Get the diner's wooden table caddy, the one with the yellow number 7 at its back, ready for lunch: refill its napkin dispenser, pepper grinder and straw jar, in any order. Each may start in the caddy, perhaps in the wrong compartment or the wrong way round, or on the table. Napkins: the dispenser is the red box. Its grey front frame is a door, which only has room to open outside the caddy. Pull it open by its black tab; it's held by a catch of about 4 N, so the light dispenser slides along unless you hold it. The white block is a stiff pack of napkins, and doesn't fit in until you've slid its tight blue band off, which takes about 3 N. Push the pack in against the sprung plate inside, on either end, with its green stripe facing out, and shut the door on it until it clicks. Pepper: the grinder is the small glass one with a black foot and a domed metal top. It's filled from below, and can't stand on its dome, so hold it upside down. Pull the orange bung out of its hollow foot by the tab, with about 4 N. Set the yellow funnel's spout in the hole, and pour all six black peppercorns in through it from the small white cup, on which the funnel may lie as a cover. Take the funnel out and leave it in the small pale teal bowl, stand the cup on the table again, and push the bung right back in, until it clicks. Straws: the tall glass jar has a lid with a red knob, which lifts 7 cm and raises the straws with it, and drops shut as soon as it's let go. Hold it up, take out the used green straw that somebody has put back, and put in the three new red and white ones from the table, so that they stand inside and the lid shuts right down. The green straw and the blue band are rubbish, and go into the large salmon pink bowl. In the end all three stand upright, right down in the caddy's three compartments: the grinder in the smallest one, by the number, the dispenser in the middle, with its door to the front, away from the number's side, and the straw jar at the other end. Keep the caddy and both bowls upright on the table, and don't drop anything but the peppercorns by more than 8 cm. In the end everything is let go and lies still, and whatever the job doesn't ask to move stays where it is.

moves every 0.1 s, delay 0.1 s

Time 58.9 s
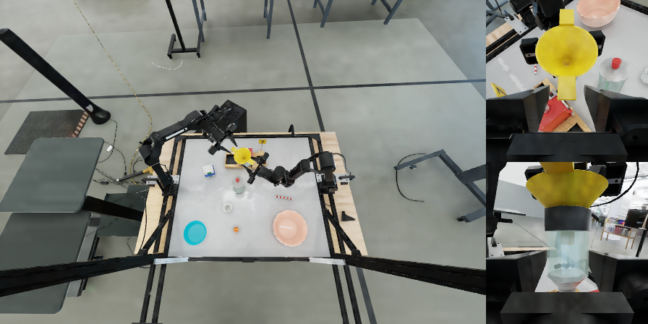C565 R497712351415486551553484583048 L484696358569560459437520425036

L500500500500500500472
L500501500500500500480
L500500500500500500480
L500500500500500501480
L499494499
L497487499
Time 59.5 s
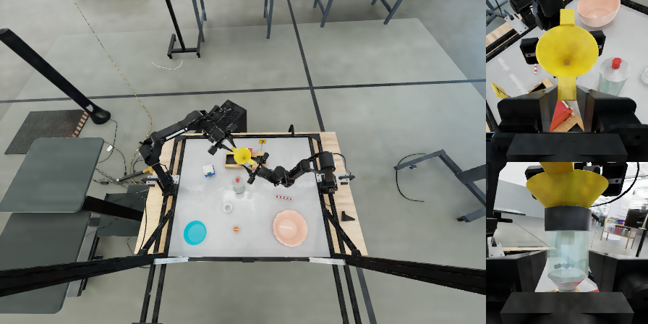C565 R497712351415486551553484583048 L484696358568560459437519425022

L496485499
L496484499
L496484499
L496484499
L496484499
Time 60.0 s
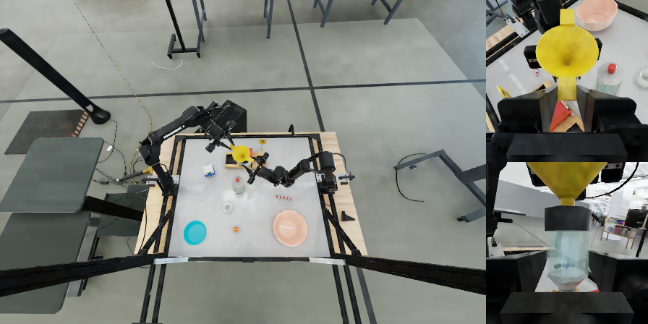C565 R497712351415486551553484583048 L483688357568561459437519425022

L496484499
L494476493500503498490
L491468485500505496490
L489462481500506494490
L489462481500507494490
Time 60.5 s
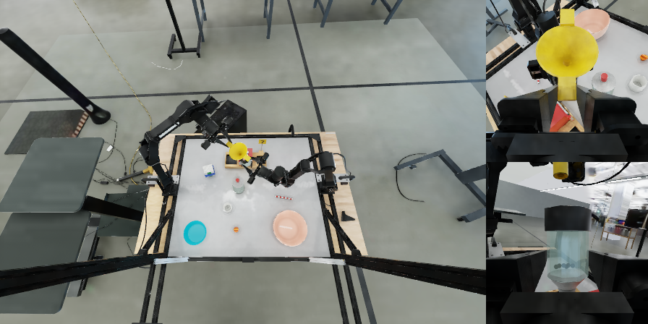C565 R497712351415486551553484583048 L480676354569558456435522427022

L493477489500504497490
L497492496
hold
hold
hold
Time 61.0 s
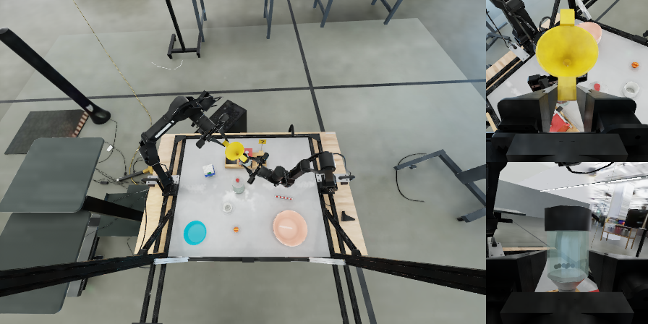C565 R497712351415486551553484583048 L478668350569555453433525430022

L501504497499501501490
L504513487497504503490
L508527473495508507490
L509541458493513511490
L505552445491516515490
L497560435491519517490
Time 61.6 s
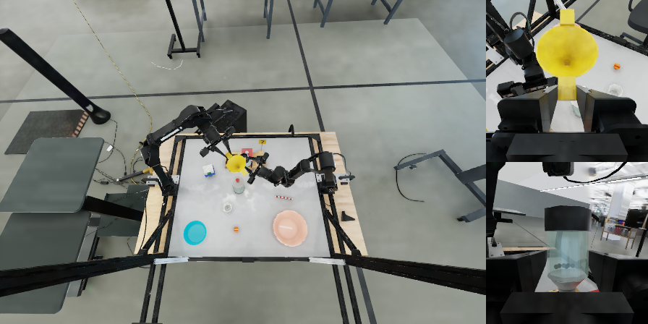C565 R497712351415486551553484583048 L480681337555558440422511439022

L487565427492520520490
L474568423493521522490
L460567424494522522490
L448564429495522523490
L440558438497521522490
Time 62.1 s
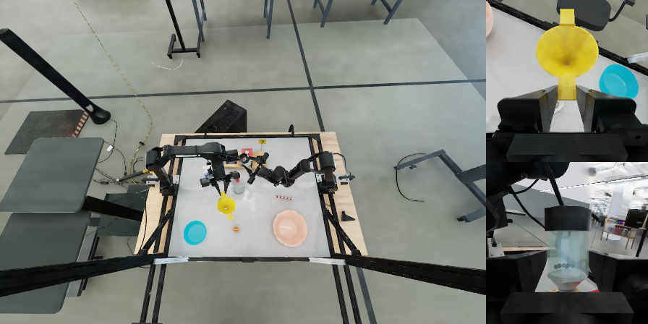C565 R497712351415486551553484583048 L468713300507560421408473471022

L435550449499519521490
L436541462501517518490
L443531473502514515490
L456522483502511511490
L473513492501506507490
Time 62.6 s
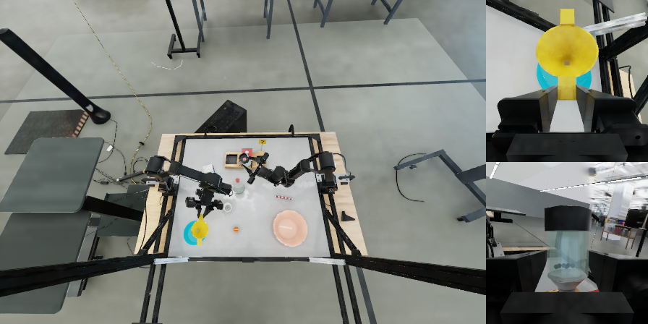C565 R497712351415486551553484583048 L439734279465556425416446498022

L489505498500502503490
L498501500
hold
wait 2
R500499499503498498490 L500505498
R500499498505496497490 L500510498
